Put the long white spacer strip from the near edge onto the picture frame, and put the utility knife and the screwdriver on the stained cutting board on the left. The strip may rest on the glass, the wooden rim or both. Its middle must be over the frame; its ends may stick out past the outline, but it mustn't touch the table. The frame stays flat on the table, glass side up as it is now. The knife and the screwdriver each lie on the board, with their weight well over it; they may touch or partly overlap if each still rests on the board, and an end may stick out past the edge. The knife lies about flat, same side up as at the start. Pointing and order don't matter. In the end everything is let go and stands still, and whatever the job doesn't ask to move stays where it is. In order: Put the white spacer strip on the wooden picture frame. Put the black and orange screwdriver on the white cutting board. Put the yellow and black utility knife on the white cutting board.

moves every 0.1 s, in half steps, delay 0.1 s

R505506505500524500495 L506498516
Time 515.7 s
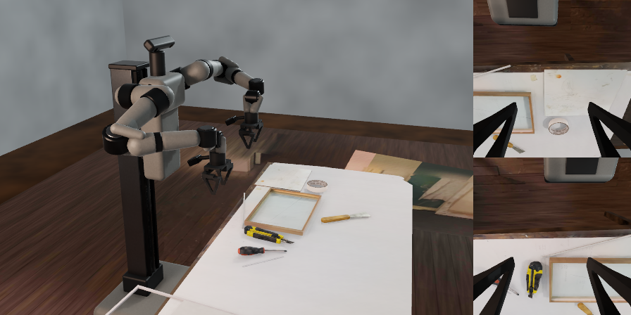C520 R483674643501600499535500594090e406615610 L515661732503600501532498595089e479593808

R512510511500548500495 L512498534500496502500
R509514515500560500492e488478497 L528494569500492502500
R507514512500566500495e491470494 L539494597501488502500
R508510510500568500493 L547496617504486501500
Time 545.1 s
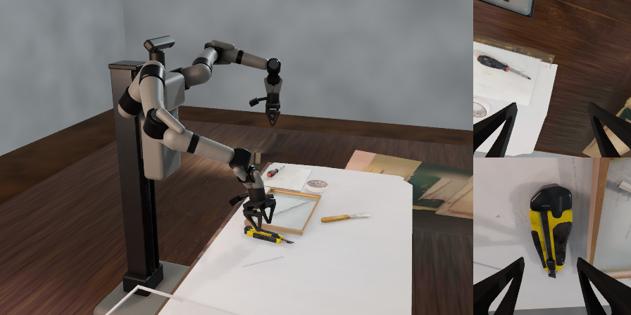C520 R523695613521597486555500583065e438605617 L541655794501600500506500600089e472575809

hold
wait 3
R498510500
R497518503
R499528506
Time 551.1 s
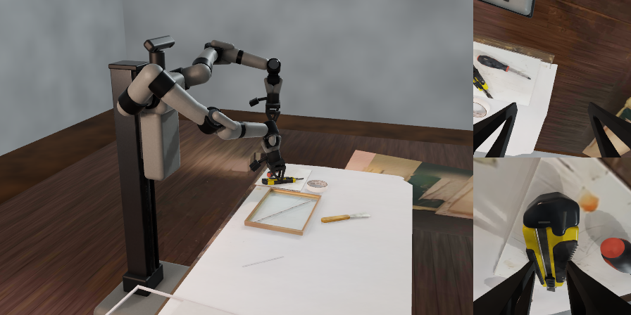C520 R546702730525597503482502598036e476619677 L541655794501600500506500600089e472575809

R504498509504502499521
R503500505
R503500505
R503500503
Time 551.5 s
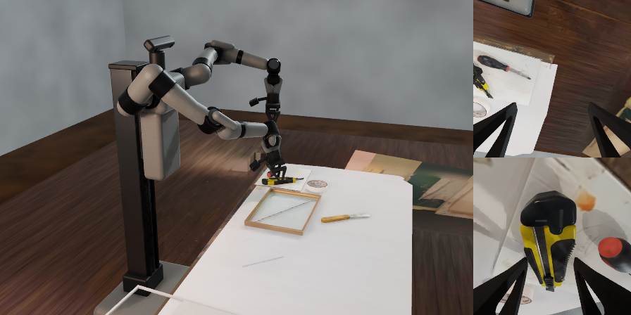C520 R546702730525597503482501598057e476619678 L541655794501600500506500600089e472575809

R503498503
hold
hold
hold
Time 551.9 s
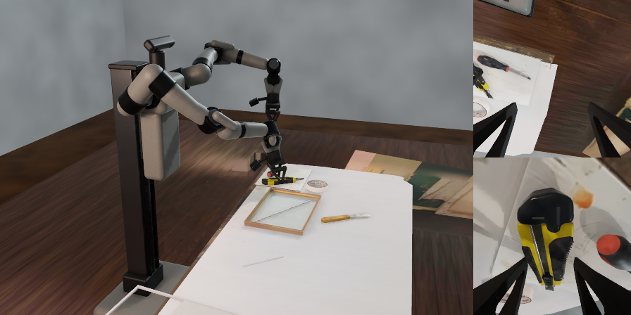C520 R546701731525597504483500599057e476619677 L541655794501600500506500600089e472575809

hold
R500482500
R500466500
R497428497
R497402489
R477404476496498499510
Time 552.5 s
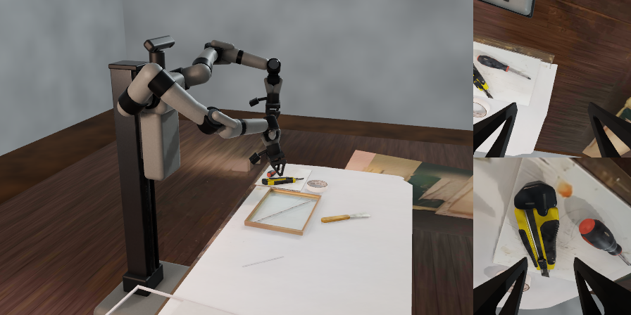C520 R545695733525597506483498599057e476619675 L541655794501600500506500600089e472575809

R456418468494498499510
R450462462494500500508
R458492462494502500500
R473504475
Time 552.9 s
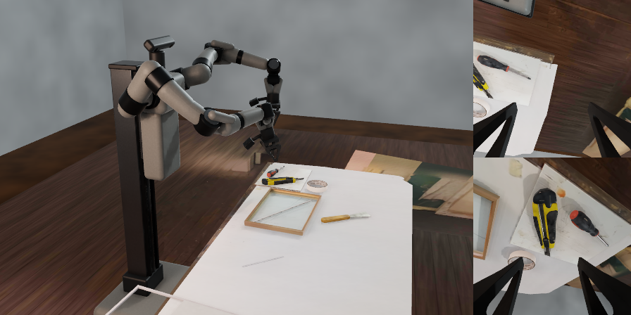C520 R538677730526596506482498598068e474616661 L541655794501600500506500600089e472575809

R489506487
R495504495
R495502497
R497502497
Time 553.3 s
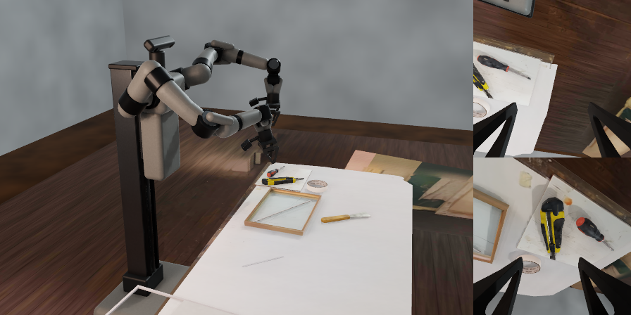C520 R537678727526596505484499599069e473617658 L541655794501600500506500600089e472575809

R496502499
R496502499
R497502497
hold
hold
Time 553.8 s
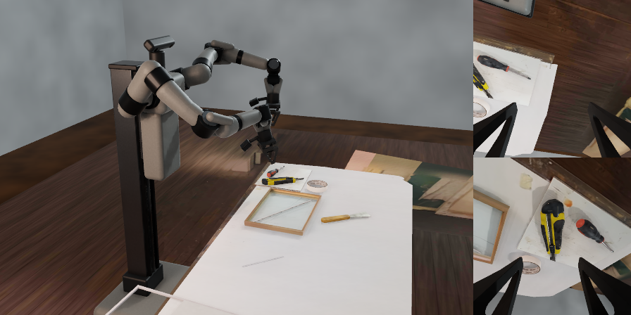C520 R536678727525597504483500599069e473617658 L541655794501600500506500600089e472575809

hold
hold
hold
hold
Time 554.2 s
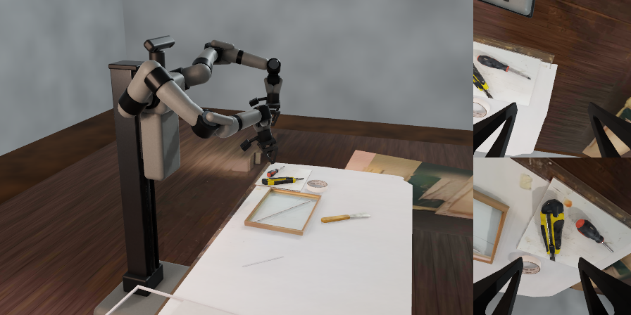C520 R536678727525597504483500599069e473617658 L541655794501600500506500600089e472575809

hold
hold
hold
hold
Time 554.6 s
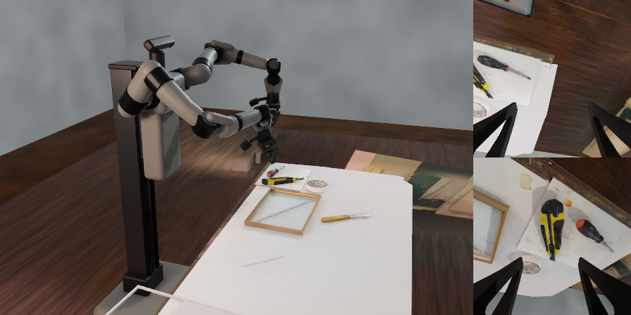C520 R536678727526597504483500599069e473617658 L541655794501600500506500600089e472575809

hold
hold
hold
hold
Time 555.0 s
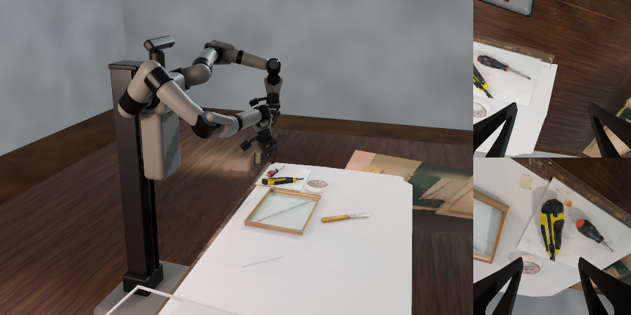C520 R536678727526597504483500599069e473617658 L541655794501600500506500600089e472575809

done
